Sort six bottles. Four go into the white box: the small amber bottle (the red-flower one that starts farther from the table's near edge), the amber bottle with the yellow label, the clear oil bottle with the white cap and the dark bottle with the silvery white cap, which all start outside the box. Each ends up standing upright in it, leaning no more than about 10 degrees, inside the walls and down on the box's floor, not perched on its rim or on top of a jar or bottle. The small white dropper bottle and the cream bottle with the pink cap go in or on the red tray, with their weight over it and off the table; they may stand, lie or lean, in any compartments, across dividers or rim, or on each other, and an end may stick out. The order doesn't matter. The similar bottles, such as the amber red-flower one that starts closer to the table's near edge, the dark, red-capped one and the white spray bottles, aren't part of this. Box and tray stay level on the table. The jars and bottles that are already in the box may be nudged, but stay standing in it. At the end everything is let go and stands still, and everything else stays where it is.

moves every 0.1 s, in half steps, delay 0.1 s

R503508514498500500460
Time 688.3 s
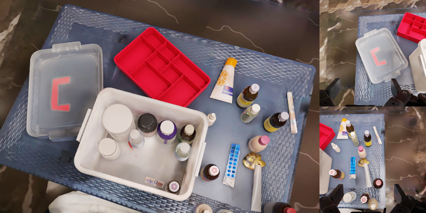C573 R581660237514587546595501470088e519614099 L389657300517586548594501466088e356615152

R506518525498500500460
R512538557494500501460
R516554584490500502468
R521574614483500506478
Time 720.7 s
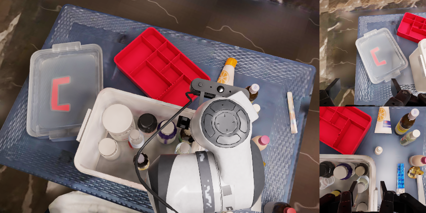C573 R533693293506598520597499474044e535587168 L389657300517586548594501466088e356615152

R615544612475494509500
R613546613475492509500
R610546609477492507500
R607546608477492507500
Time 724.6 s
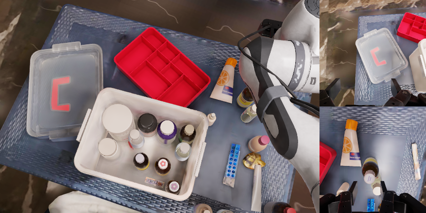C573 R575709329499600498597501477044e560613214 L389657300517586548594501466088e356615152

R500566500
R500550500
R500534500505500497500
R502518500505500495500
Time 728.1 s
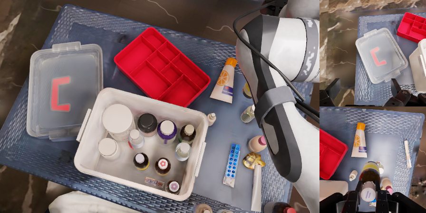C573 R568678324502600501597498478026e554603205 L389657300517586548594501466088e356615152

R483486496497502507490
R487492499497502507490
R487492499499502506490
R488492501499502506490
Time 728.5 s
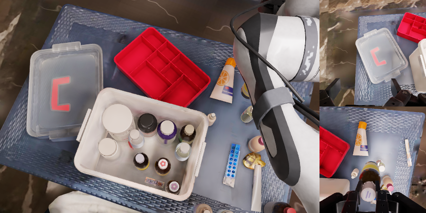C573 R566677324502600501597498478026e553602204 L389657300517586548594501466088e356615152

R488492501499502506490
R488492501499502506490
R488492501499502506490
R488492501499502506490
R490492500
R494492499
R496492501
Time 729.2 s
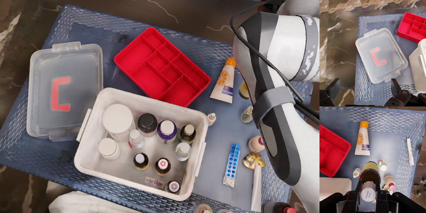C573 R565677323501600500597499477026e553602204 L389657300517586548594501466088e356615152

R500494502
hold
hold
hold
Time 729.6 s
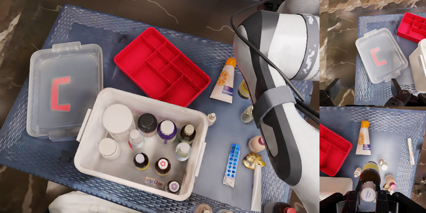C573 R565676323500600500597500477026e553602204 L389657300517586548594501466088e356615152

hold
R489488496
R477480489
R447462473
R421446456
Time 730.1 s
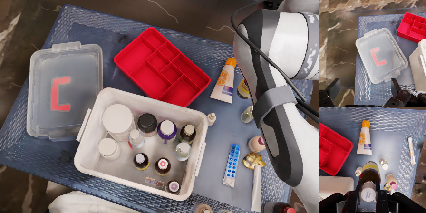C573 R563674323499600500597501477026e552601203 L389657300517586548594501466088e356615152

R392442436
R372446420
R361464406
R359480400
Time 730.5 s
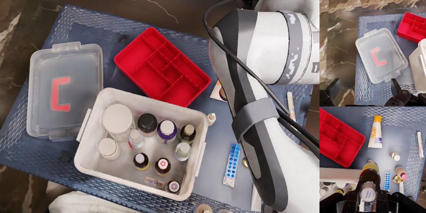C573 R547665317498600500597502477026e548597197 L389657300517586548594501466088e356615152

R363496397
R368506400
R370512403
R372514409
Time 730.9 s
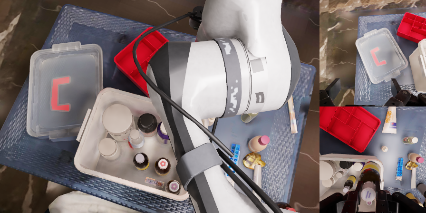C573 R523662304498600498597501478026e540591186 L389657300517586548594501466088e356615152

R373514413505502497490
R371512416505502497490
R371516418505502497490
R370520420508502498490
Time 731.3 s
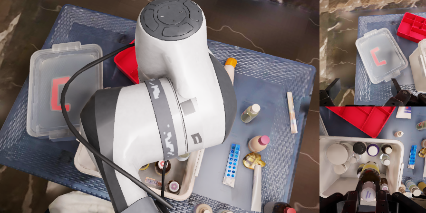C573 R501663290499600497597500478026e535589177 L389657300517586548594501466088e356615152

R375538425508502498490
R382554430508502498490
R403582441506502499490
R422604454506502501490
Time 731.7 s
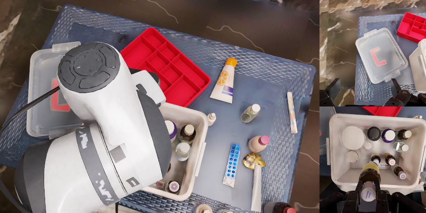C573 R480668278500600497598499478026e531588172 L389657300517586548594501466088e356615152

R453628471506502501490
R474644485
R491646498
R499644506
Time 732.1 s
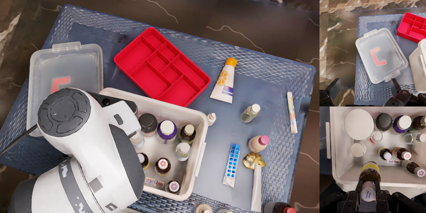C573 R471685272500600498597500477026e529588172 L389657300517586548594501466088e356615152

R502630510
R500618510
R496602509
R496588509506498499490
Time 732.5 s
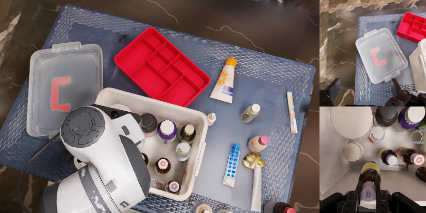C573 R472705272499600498597500476026e530590179 L389657300517586548594501466088e356615152

R496572509506498499490
R496560509506498499490
R496546509506498499490
R498536509506498499490
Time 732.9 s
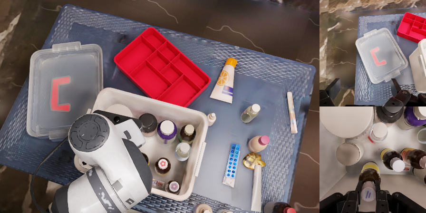C573 R472715272499600497597500476026e530592186 L389657300517586548594501466088e356615152

R498522509506496499490
R500514508506496499490
R500508508508496498490
R500506508508496498490
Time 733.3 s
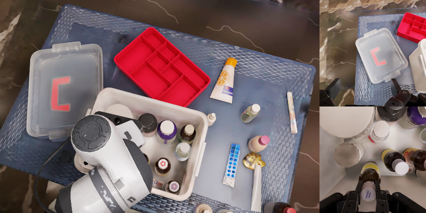C573 R471718272499600497597500476026e531593188 L389657300517586548594501466088e356615152

R499506506508498498490
R501506506506498499490
R501506506506498499490
R501506506506496499490
R501506506506496499490
R501506504506496499490
R501506504506496499490
R501506504506496499490
R501506504506496499490
R501506504506496499518
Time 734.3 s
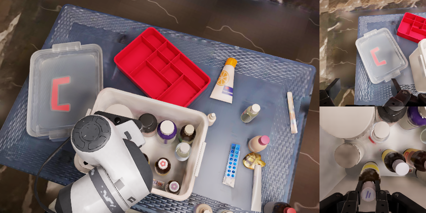C573 R471718272499600497597500476026e531593188 L389657300517586548594501466088e356615152

R501504504505496497518
R503502503503498497518
R502500502502500500511
R504484501
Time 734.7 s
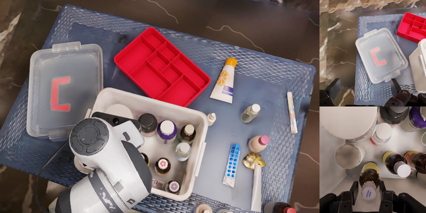C573 R471719273499600499597500477042e530593188 L389657300517586548594501466088e356615152

R504470499
R508442500
R512418499
R541410508
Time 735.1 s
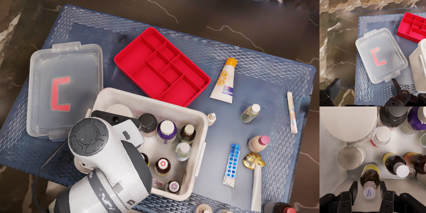C573 R471715274499600501597501477044e530592186 L389657300517586548594501466088e356615152

R567412516
R607428530
R632444541
R645460546494498501500
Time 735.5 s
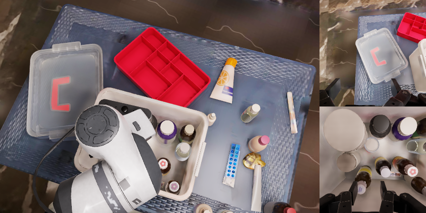C573 R480703278500600503597500476044e531589179 L389657300517586548594501466088e356615152

R648470548494496501500
R646480548494496501500
R641484547493496504500
R639488547493496504500
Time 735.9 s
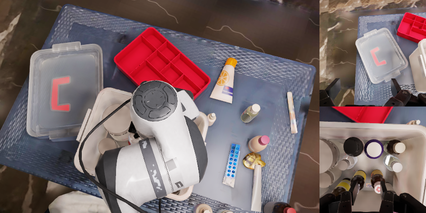C573 R504699287501600503597499475044e535589178 L389657300517586548594501466088e356615152

R638492552493496504500
R637500556493496504500
R638506560493494504500
R641512563493494504500
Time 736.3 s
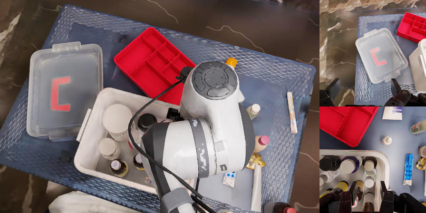C573 R526697294501600503597500474044e539589180 L389657300517586548594501466088e356615152

R643516565493494504500
R644522567492494502500
R644526567492494502500
R639536566492494502500
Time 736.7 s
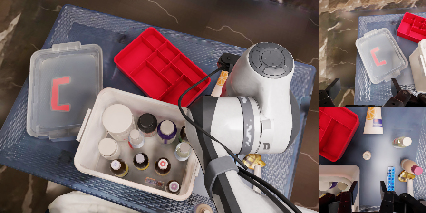C573 R548698303501600503597500475044e544592187 L389657300517586548594501466088e356615152

R635544565493494504500
R617554558493494504500
R601562552493494504500
R573568541493496504500
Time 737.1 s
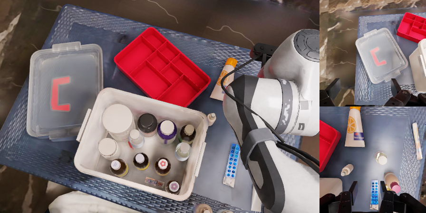C573 R568703311501600503597499475044e551597196 L389657300517586548594501466088e356615152

R552568532495496503500
R530558524497494503500
R518548518497494503500
R511532514498494502500
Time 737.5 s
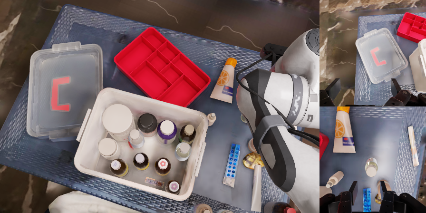C573 R576711314501600501597500475044e555602203 L389657300517586548594501466088e356615152

R510520510
R510512510
R510510508
R510510506
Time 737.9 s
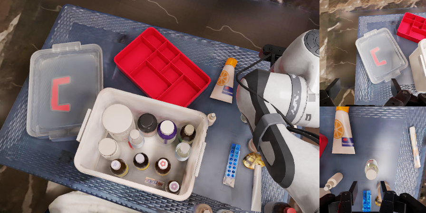C573 R576713315500600501597500475044e556603204 L389657300517586548594501466088e356615152

R510512506
R509512504
R509512504
R509512504
R509512504
R509512504
R507512505
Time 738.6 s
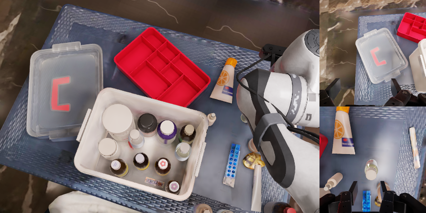C573 R576713315500600501597500476044e556603204 L389657300517586548594501466088e356615152

R505510505
R501506504
R497502505
R496498501
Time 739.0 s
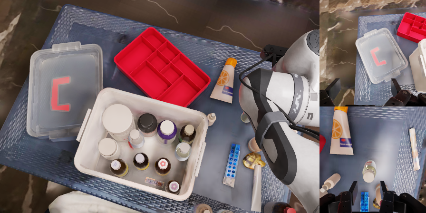C573 R577715316500600500597500477044e557604205 L389657300517586548594501466088e356615152

R496496499
R496496499
R497496497
R497496497
R497496497
R495496497
R495496497
R497512497
R497530495
R497550495
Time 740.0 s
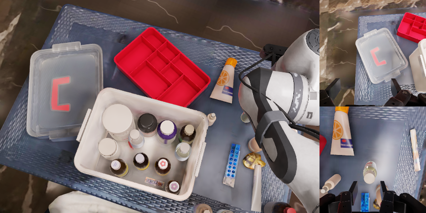C573 R577715316500600500597500477044e557605206 L389657300517586548594501466088e356615152

R497568497
R497568495
R498564492
R498546492
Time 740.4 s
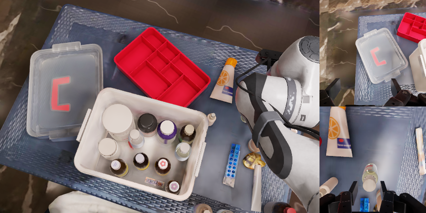C573 R577724317499600500598501478044e559607209 L389657300517586548594501466088e356615152

R500530490
R500514490
R502504489
R501498487
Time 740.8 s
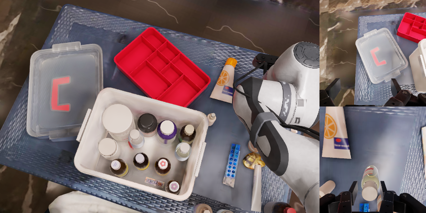C573 R577729317498600500598501478044e560609211 L389657300517586548594501466088e356615152

R501498487
R501498487
R501498487
R501498487
R501498487
R499496488
R498494490
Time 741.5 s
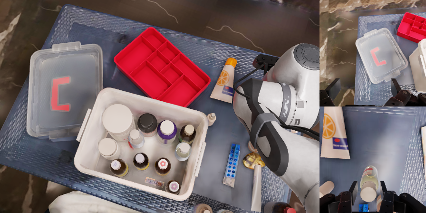C573 R577730316499600500598501478044e560609211 L389657300517586548594501466088e356615152

R496492493
R497492497
R498496498
hold
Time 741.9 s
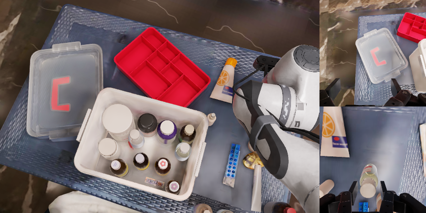C573 R577729315499600500597501477044e559608210 L389657300517586548594501466088e356615152

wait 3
R501502504
R499502504
R499502504
R499502504
hold
hold
R501502504500500500460
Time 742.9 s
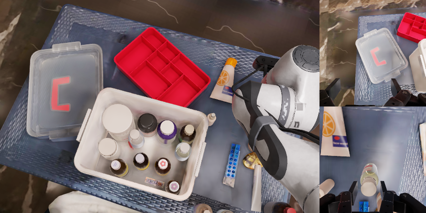C573 R577729315500600500597500477044e559608209 L389657300517586548594501466088e356615152

R501502504500500500460
R501502504500500500460
R501500504500500500469
R501484504500500500473
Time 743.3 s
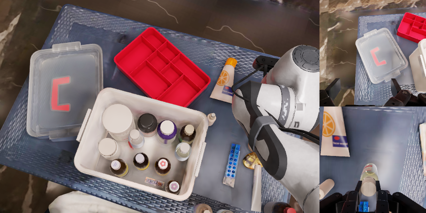C573 R577729315500600500597500477027e559608209 L389657300517586548594501466088e356615152

R501468504500500500473
R500428502500500500473
R500392500
R492354493
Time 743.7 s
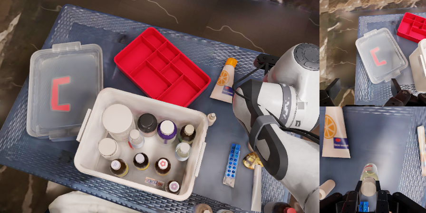C573 R577725316500600501597500477027e558607208 L389657300517586548594501466088e356615152

R483330489
R463330481
R446338477497500505490
R435368473497500507490
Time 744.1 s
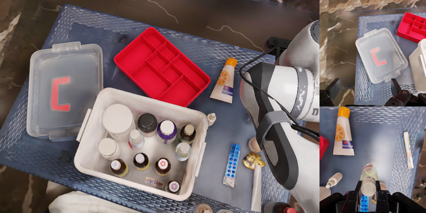C573 R577703316503600501597498477027e555601202 L389657300517586548594501466088e356615152

R432394472497500507490
R442428476495500507490
R454452477495500507490
R468476484495500507490
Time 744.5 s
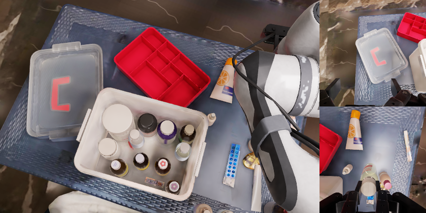C573 R569687313503600502597497477027e550596195 L389657300517586548594501466088e356615152

R479488488497500507490
R484494491497500507490
R486494491497500507490
R486494491497500507490
R486494491497500507490
R486494491497500507490
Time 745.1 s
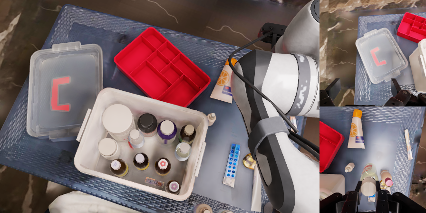C573 R567685312503600501597498477027e550596194 L389657300517586548594501466088e356615152

R488494492497500507490
R493494495
R498494498
R502494500
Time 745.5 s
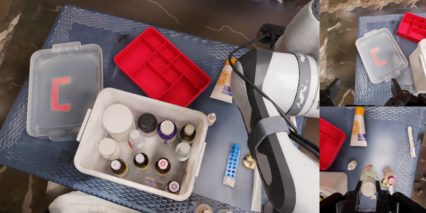C573 R566685311501600500597499476027e549595194 L389657300517586548594501466088e356615152

R502494500
R502494500
R502496502
R500496502
hold
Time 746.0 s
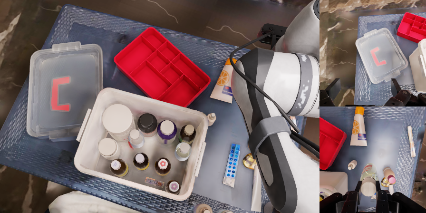C573 R566685311500600500597500476027e550595194 L389657300517586548594501466088e356615152

hold
hold
hold
hold
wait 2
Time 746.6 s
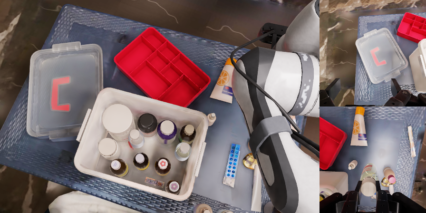C573 R566684311500600500597500476027e550595194 L389657300517586548594501466088e356615152

hold
hold
hold
R489492496
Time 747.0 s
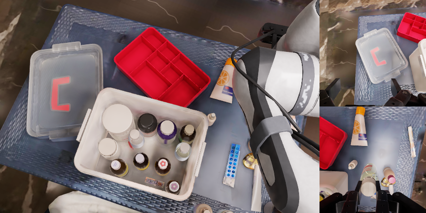C573 R566684311500600500597500477027e550595194 L389657300517586548594501466088e356615152

R476482493
R447462481
R422446470
R390440455
R369440445
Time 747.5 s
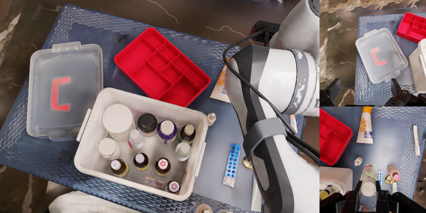C573 R558680310498600499598502479027e548594192 L389657300517586548594501466088e356615152

R354458434501506496490
R353472426501506496490
R354490423501506496490
R358500423501508496490
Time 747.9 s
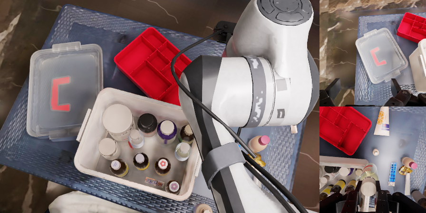C573 R536672304498600500598502480027e542591185 L389657300517586548594501466088e356615152

R363512426501508496490
R366520431501508496490
R382542440503508495490
R399560450505508497490
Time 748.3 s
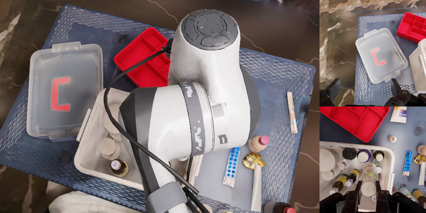C573 R513673294499600498598501481027e537589178 L389657300517586548594501466088e356615152

R424594463505508497490
R445620471506508499490
R469638480506508499490
R486650491506508499490
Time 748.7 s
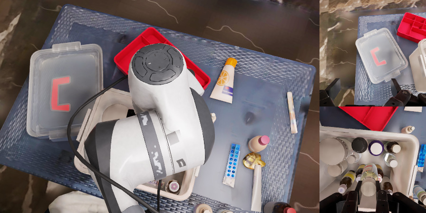C573 R499685288499600498598501480027e534589178 L389657300517586548594501466088e356615152

R497646497505508497490
R502640502505506497490
R501624504505506497490
R499612506505504497490
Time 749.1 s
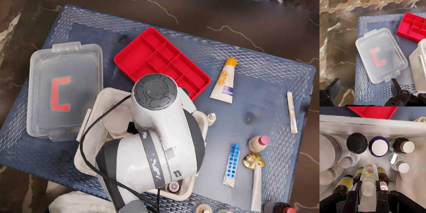C573 R498705286498600498598501479027e535590183 L389657300517586548594501466088e356615152

R499594506505504495490
R499584504505504495490
R499570504505504497490
R501560504505504497490
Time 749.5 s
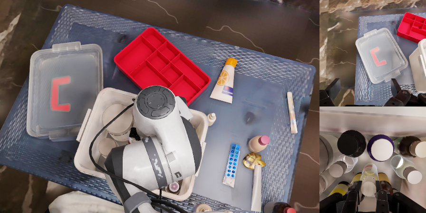C573 R498719286498600497598501479027e536593190 L389657300517586548594501466088e356615152

R503544503507504496490
R503534503507504494490
R503522503507504494490
R500514502505504495490
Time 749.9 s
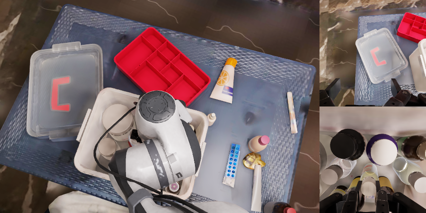C573 R498725287498600497598502479027e536595194 L389657300517586548594501466088e356615152

R500510502505504495490
R502508502505504495490
R503508503505504495490
R503508503505504497490
R503508503505504497490
R500508502505504497490
R500508502505504497490
R500508502505504497490
R500508502505504497490
R500508502505504497490
